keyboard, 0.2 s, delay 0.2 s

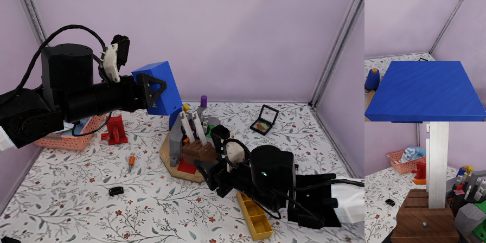R 55 449 386, -66 23 71, 73 -1 68, 52. L -71 291 460, 69 22 69, 70 -41 -58, 71. Camera 679, 0 65 76, 100 0 0

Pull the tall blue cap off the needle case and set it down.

R> x40 L> a22 f26 w23 i2 q7 j1 x41
